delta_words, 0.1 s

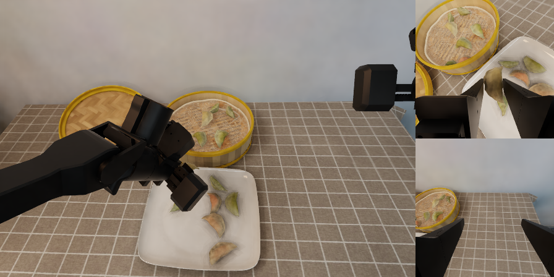R 292 252 342, -1 62 79, 100 2 -1, 86. L -69 435 333, 35 77 53, 68 17 -71, 25. Camera 545, -2 72 69, 100 3 0

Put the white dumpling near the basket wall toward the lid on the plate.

L right 2 down 10 near 65 tipnear 2 ccw 3 close 10
